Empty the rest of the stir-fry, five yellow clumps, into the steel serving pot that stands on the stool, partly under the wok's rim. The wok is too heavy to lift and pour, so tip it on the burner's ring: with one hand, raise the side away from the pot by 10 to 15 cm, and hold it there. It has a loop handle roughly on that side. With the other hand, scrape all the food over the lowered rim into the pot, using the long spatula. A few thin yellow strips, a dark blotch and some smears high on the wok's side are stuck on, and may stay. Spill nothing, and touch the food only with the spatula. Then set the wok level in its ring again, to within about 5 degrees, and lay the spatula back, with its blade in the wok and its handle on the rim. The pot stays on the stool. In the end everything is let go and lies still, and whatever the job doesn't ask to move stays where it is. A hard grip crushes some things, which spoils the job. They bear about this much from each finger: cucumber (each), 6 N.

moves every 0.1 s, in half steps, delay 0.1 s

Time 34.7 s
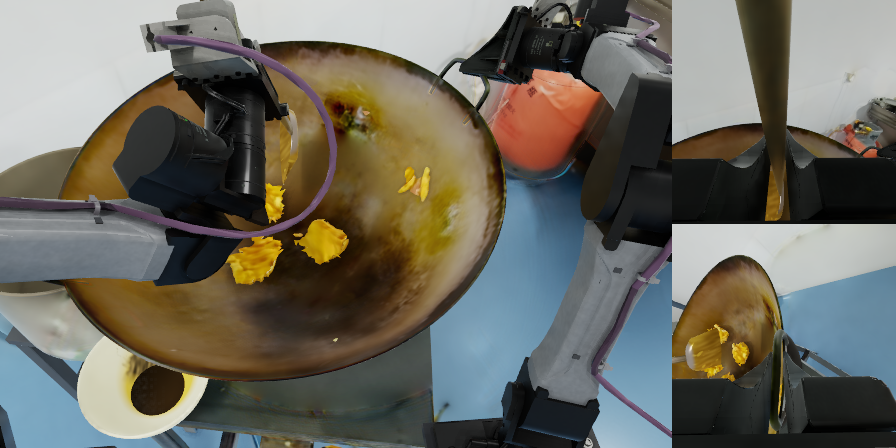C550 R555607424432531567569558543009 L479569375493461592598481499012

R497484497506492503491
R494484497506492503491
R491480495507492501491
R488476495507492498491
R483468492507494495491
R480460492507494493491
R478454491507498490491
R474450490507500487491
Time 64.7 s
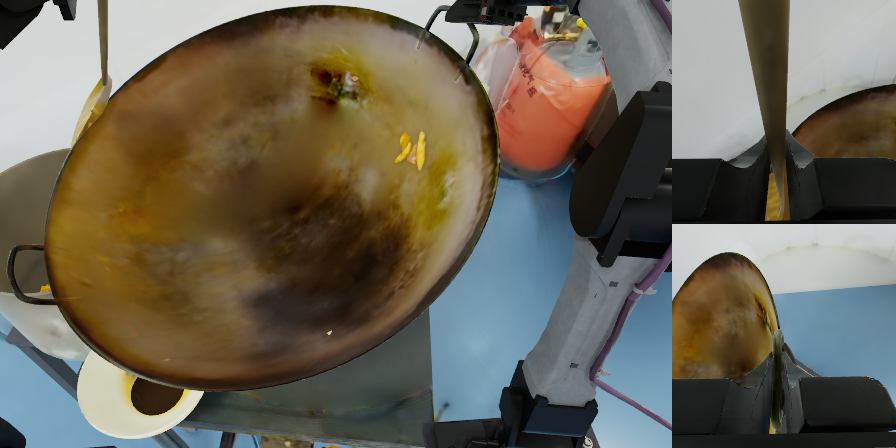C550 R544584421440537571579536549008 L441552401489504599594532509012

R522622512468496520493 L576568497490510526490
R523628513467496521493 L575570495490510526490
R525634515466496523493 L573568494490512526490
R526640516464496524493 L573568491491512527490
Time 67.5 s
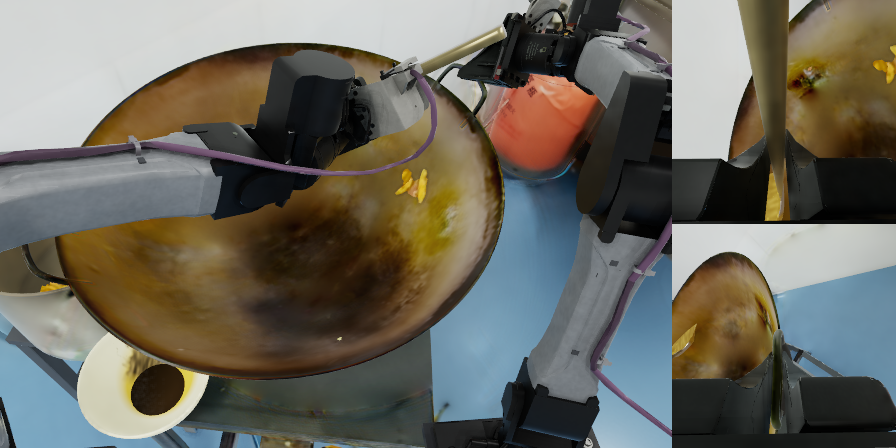C550 R556611427433533567571556544008 L506602383538524589549577459012

R514630491462504512493 L546596458496522529490
R505612491466502510493 L541596459496520529490
R500594492472502507493 L539598457498520528490
R500592492473502505493 L536600457498520528490
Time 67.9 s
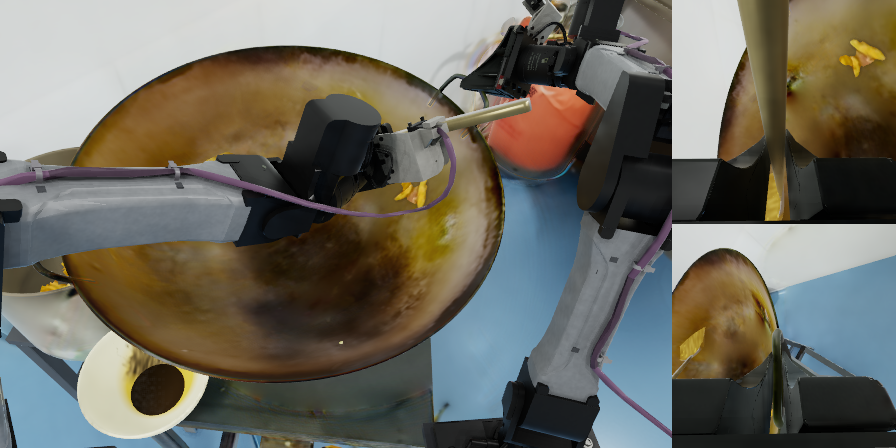C550 R558616427433534566570559541007 L514614378545530584536580453012

R500592492473502505493 L534602457496520529490
R500592492473502505493 L529604459497520527490
R500592492473502505493 L525600464497518524490
R500592492473502505493 L514580470498514520490
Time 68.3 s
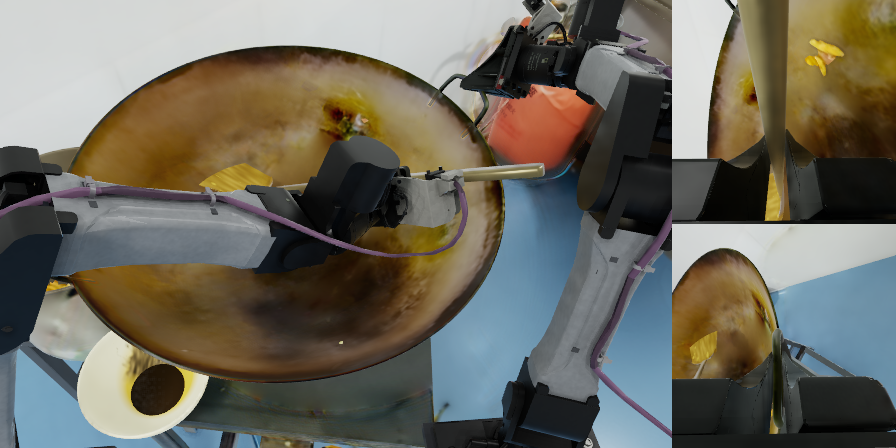C550 R558616427433534566570559541007 L520626373549536579523583449012

R500592492473502505493 L509574473498510517490
R500592492473502505493 L506566479501508514490
R500592492473502505493 L506566479499506513490
R500592492473502505493 L502568477498506514490
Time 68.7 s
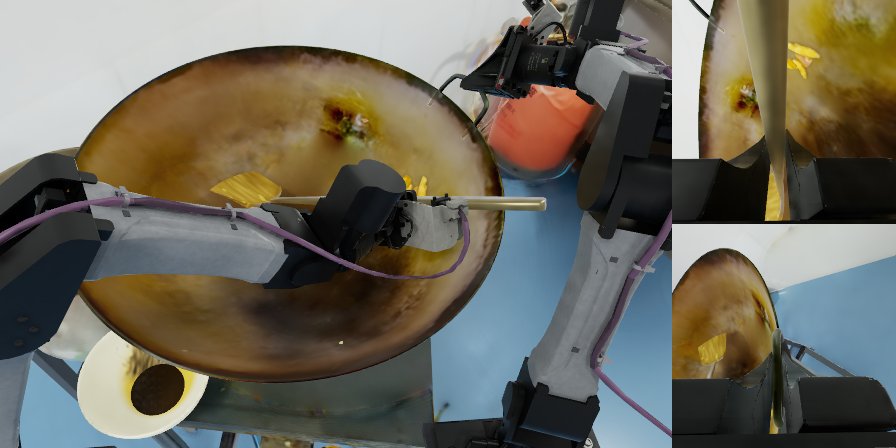C550 R558616427433534566570559541007 L522634371552538577517583447012

R500592492473502505493 L498564479499504513490
R500592492473502505493 L496556480499502510490
R500592492473502505493 L495550482499502510490
R500592492473502505493 L492550482499502510490
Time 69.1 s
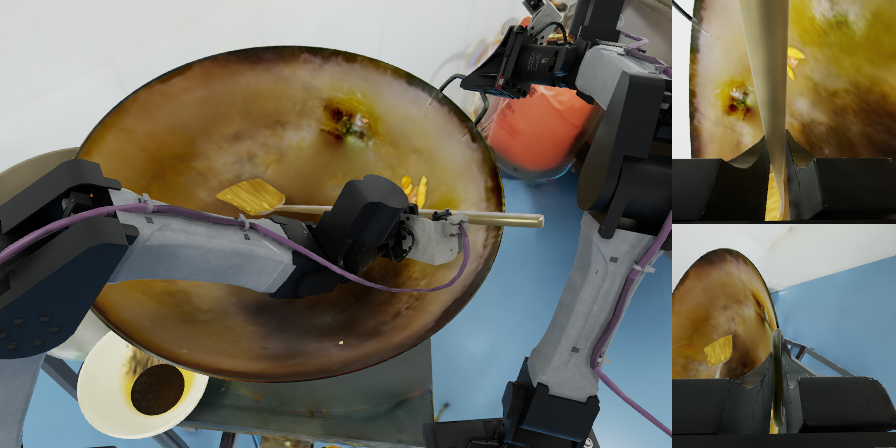C550 R558616427433534566570559541007 L523639371552539576515583447012

R500592492473502505493 L492548482499502510490
R500592492473502505493 L492550482499502510490
R500592492473502505493 L492548482499502510490
R500592492473502505493 L492542482499502510490
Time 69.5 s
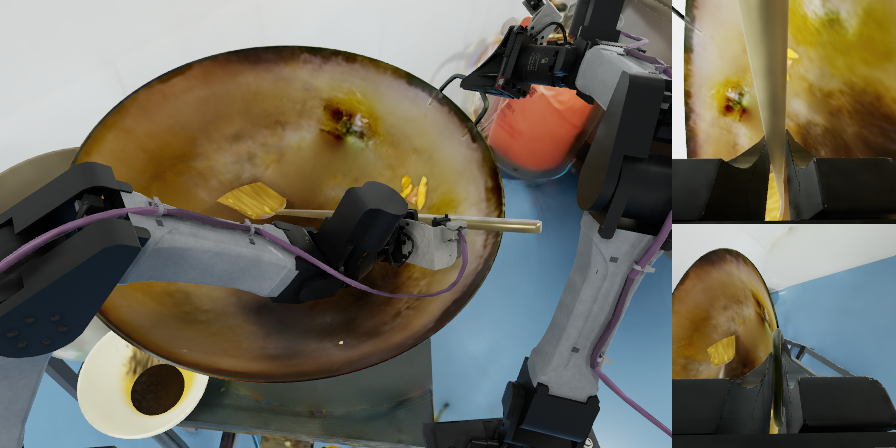C550 R558616427433534566570559541007 L524642371552539576515583447012

R500592492473502505493 L489536482499502510490
R500592492473502505493 L489530482499502510490
R500592492473502505493 L489530482500502508490
R500592492473502505493 L491530483500502508490
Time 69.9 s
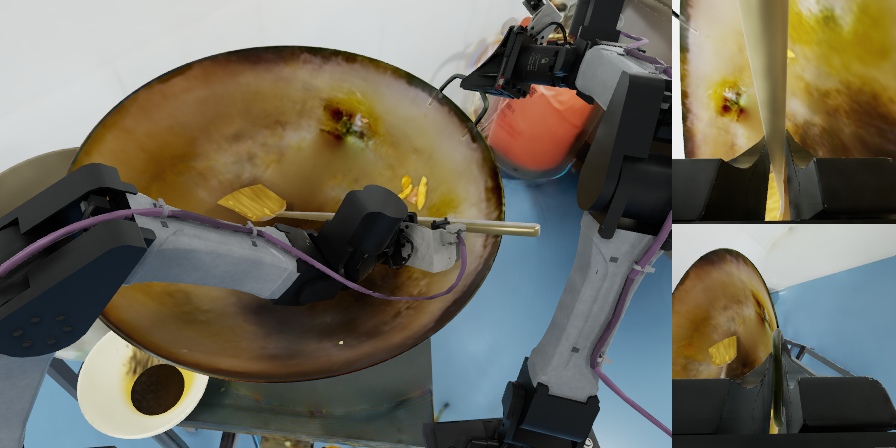C550 R558616427433534566570559541007 L524643371552540576514583447012

R500592492473502505493 L492524485500500508490
R500592492473502505493 L495514493
R500592492473502505493 L494506497
R500592492473502505493 L493504502
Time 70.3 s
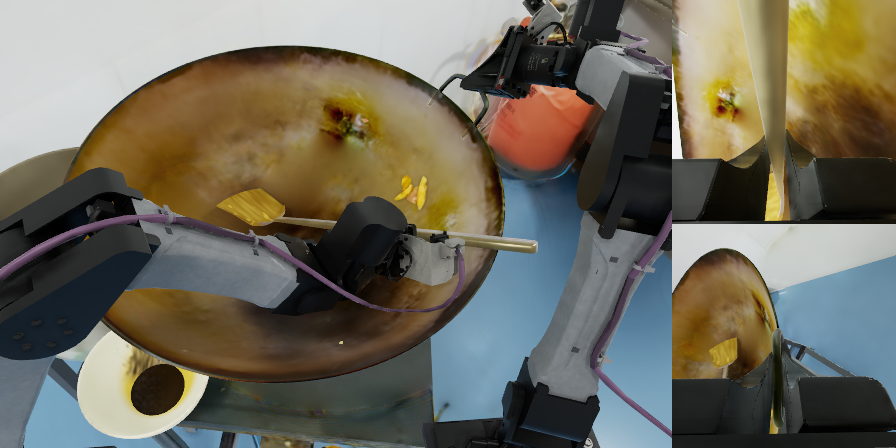C550 R558616427433534566570559541007 L523646368552541575511584446012

R500592492473502505493 L493504502
R500592492473502505493 L493504502
R500592492473502505493 L493504502
R500592492473502505493 L494504503
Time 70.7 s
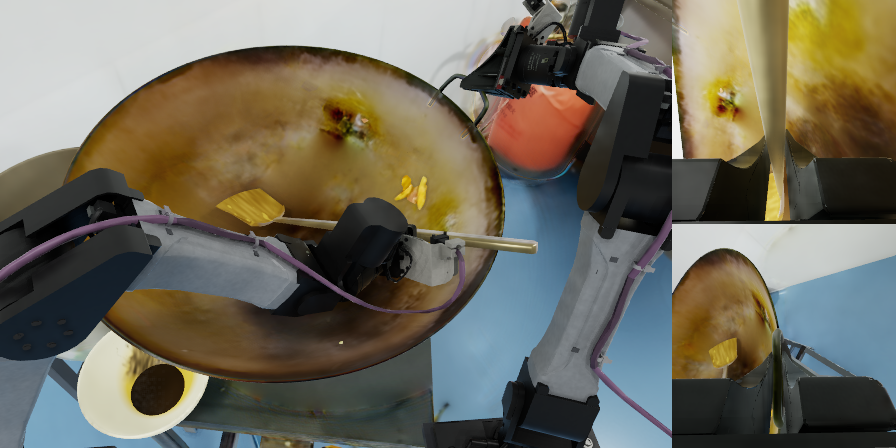C550 R558616427433534566570559541007 L523646368552541575511584447012

R500592492473502505493 L494504503
R500592492473502505493 L496504502
R500592492473502505493 L497504500
R500592492473502505493
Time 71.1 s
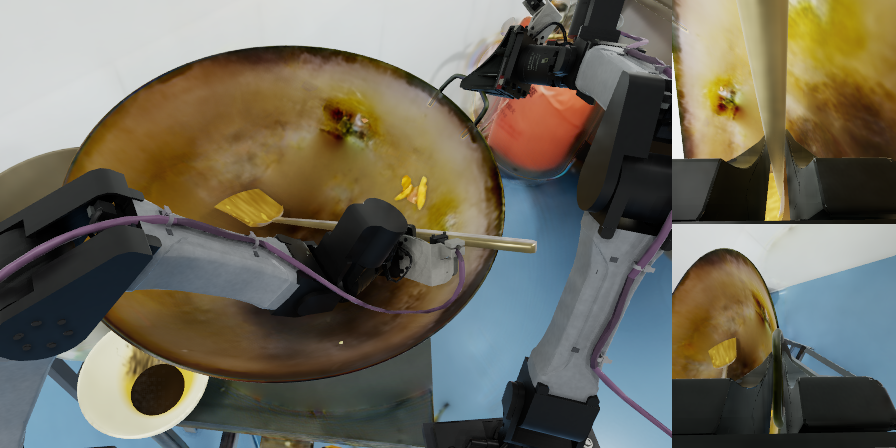C550 R558616427433534566570559541007 L523646368551541576511584447012

R500592492473502505493
R500592492473502505493
R498562493483502504540 L500502500500500500540
R497532497490500502540 L500502500500500500540
R501524501494504497531 L501502499500502500533
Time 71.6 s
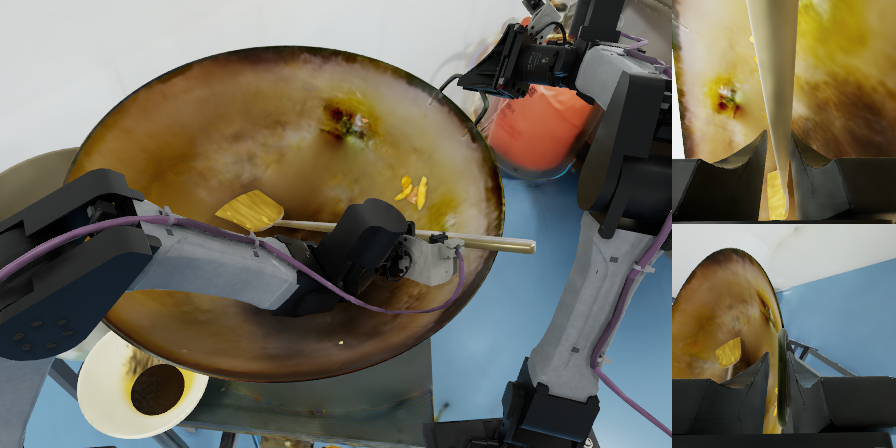C550 R556614426429531563565562544032 L522646369550541576511584447036

R523540516492516488500 L504500498499502499505
R525542515492516488500 L506502497
R537530513492516488500 L496494483
R549514509492516488500 L486488471
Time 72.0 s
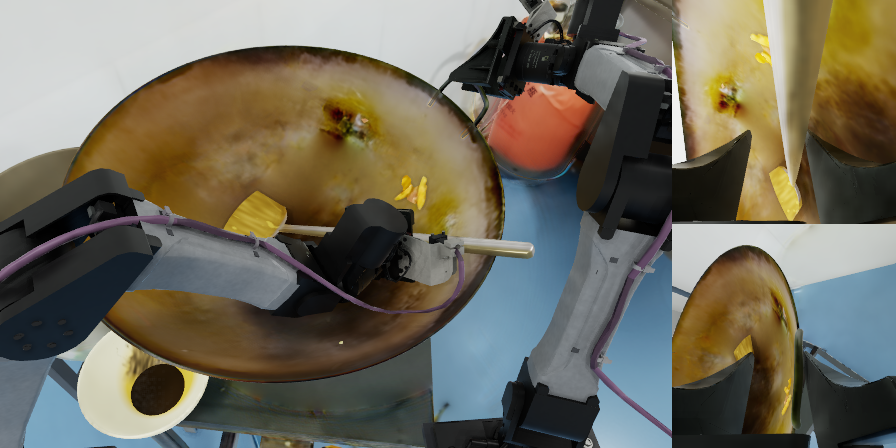C550 R554613425426529561562563546050 L522646369550541577511585448055

R565490506492516488500 L476474459
R577468502495514487500 L478444450501502493500
R575466507502512489500 L487432461502500489500
R574450514509510487500 L483432463502500489500
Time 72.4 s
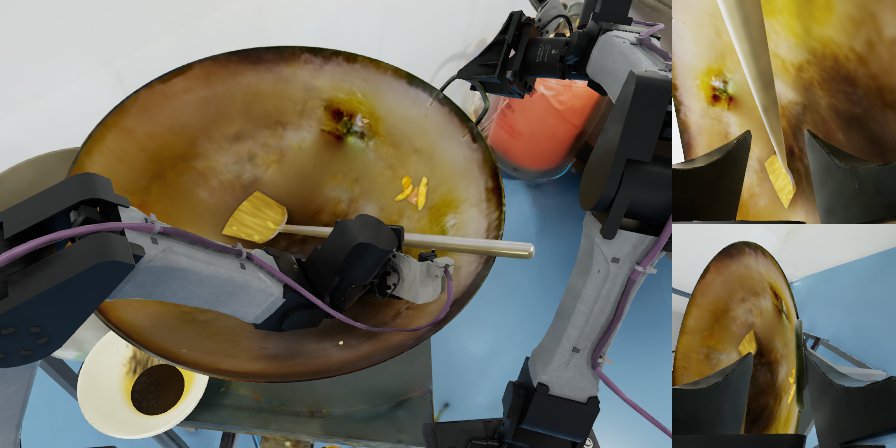C550 R558610422427534560564566540052 L518647363550544575507584446055

R570440515508508488500 L473442459500498492500
R570484521499516483500 L476452461500498494500
R575548534492524479500 L483428465501498490500
R574594544484530479500 L483418471500498492500
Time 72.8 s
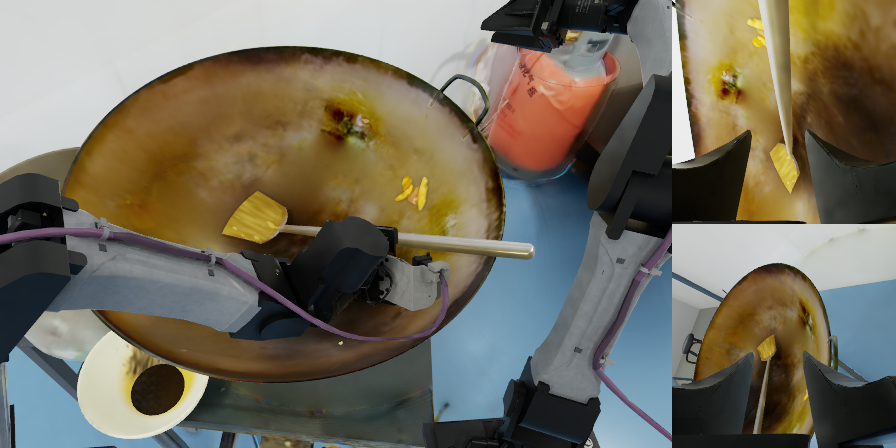C550 R559587419421522557556563554050 L514641357550543575507584447055

R571610546479532478500 L483414474500498492500
R573612548479532478500 L491428483502498489500
R571612549479532478500 L498434490502498489500
R571612549478534477500 L501440493501498490500
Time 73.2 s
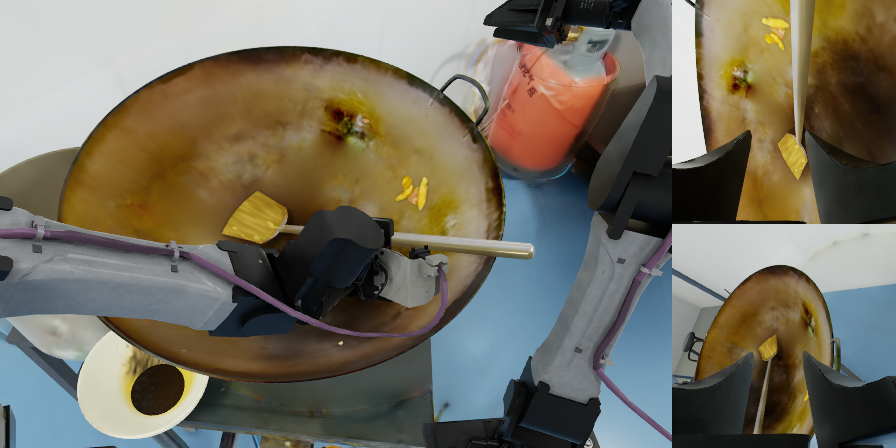C550 R559586418420521556555563555050 L512633353550543575507584447055

R567610551479532478500 L503436494501498490500
R557600547481530480500 L510424495502498486500
R546578539482528481500 L513420498504498484500
R535552527486524482500 L513424498504498484500
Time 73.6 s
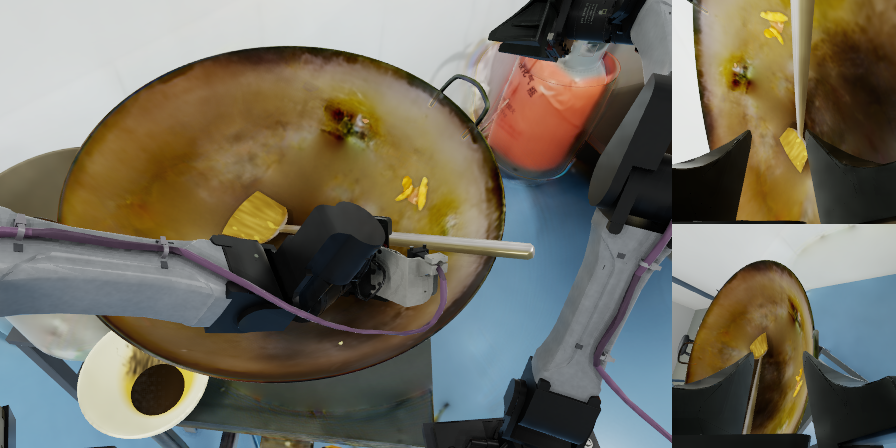C550 R564594421423526558559563550050 L510631353548546575505584446055

R528536520491520483500 L510428498504498484500
R525526517494518486500 L508430497504500484500
R519520515495514490500 L508430497504500484500
R515516511495512493500 L511434497502500486500
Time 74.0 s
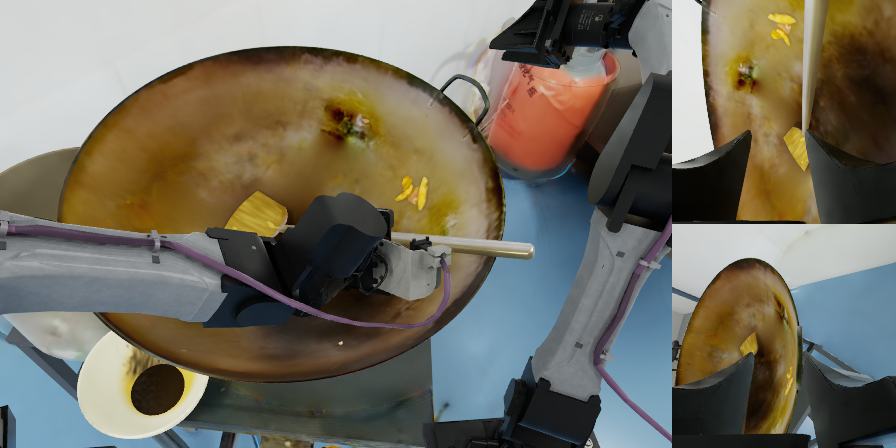C550 R566598423428532562565562544050 L510628353548545575505584446055

R510510507496508496500 L511440497502500486500
R504504504 L511446497502500486500
L511448497502500486500
L511448497502500486500
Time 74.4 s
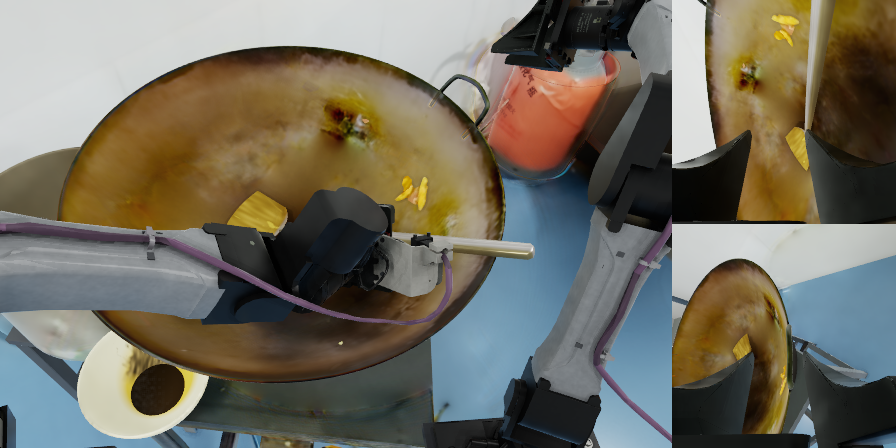C550 R568600424432535564569560541050 L510626353548545575505584446055

L510448498502500486500
R497496500 L508456497502500486500
L504474498501500490500
L501494499
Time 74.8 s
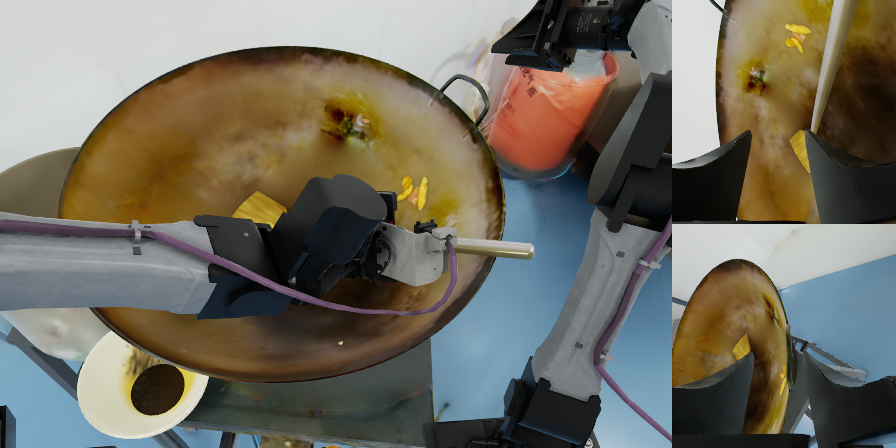C550 R568600424432535564569561540050 L511620353551541576510584447055

hold
R499496499
R499496499
R499496499
R499496499
R499496499
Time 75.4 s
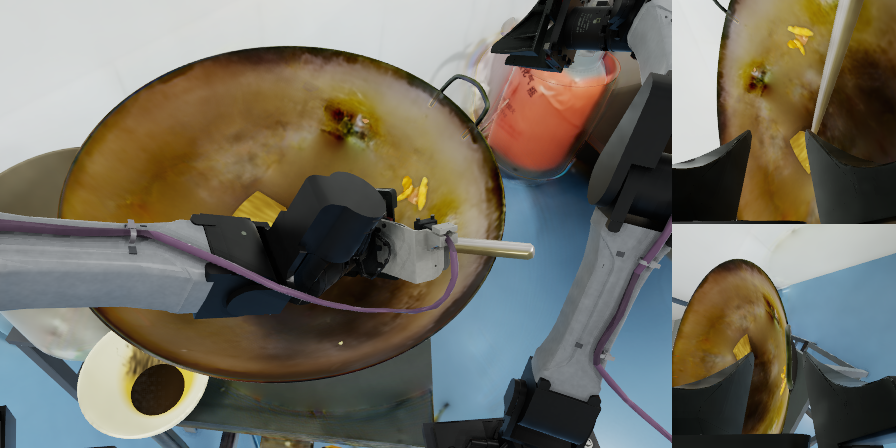C550 R568600424432535564569561540050 L512619352551540576512584447055

R499496499 L500504500
R499496499 L500504500
R499496499 L500504500
R499496499 L500504500
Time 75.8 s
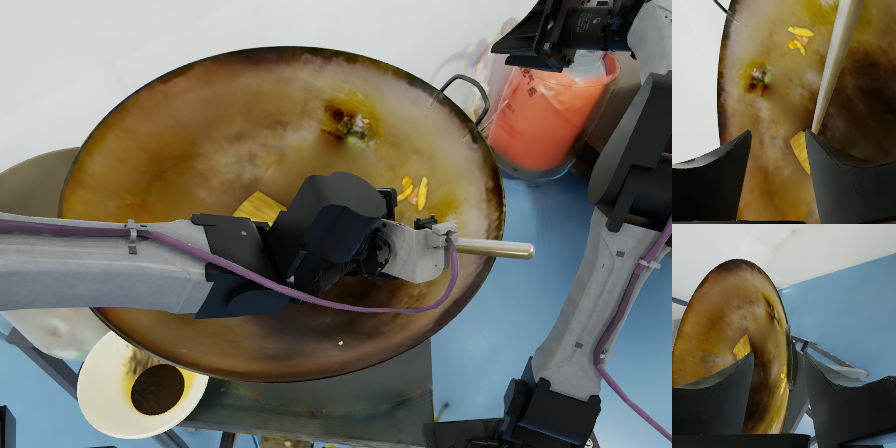C550 R568600424432535564569561540050 L512619352551540576512584448055

R499496499
L500504500
hold
hold
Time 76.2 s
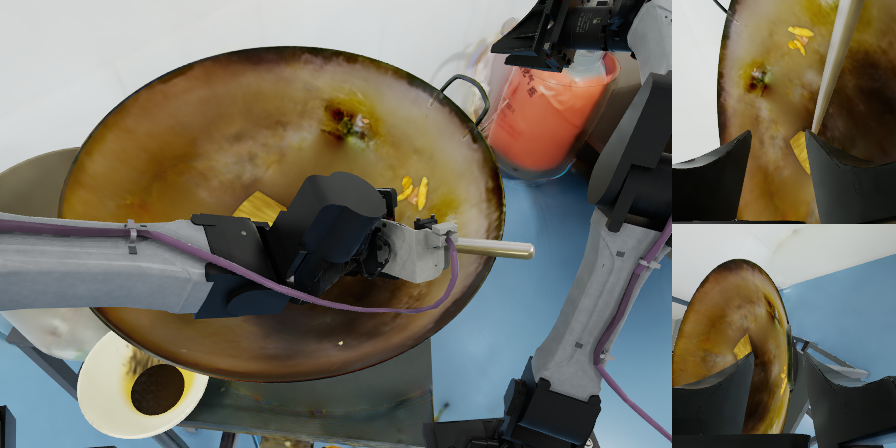C550 R568600424431535564568561540050 L512619352551540576512584448055

hold
hold
hold
hold
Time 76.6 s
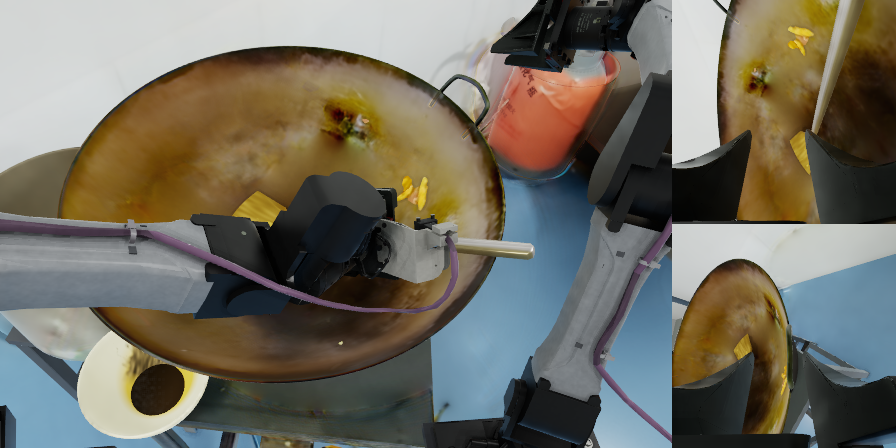C550 R568600424431535564568561540050 L512619352551540576512584448055

done
